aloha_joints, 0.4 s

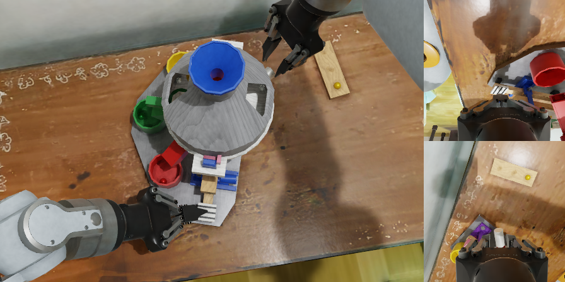R joints 31 80 -105 41 -129 -19 73, 609 -86 106, -16 25 -95, -83 -55 -1, 31. L joints 14 -30 51 -112 136 -27 -24, 382 25 53, 16 -68 -72, 97 23 1, 0. Camera 308 -7 864, 23 2 -97, 0 -100 -2
[0.240, -0.529, 0.895, -1.957, 2.375, -0.478, -0.418, 0.00, 0.542, 1.396, -1.826, 0.711, -2.256, -0.328, 1.275, 0.30]

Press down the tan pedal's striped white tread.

[0.254, -0.535, 0.906, -1.942, 2.387, -0.460, -0.411, 0.00, 0.527, 1.398, -1.830, 0.732, -2.259, -0.315, 1.252, 0.31]
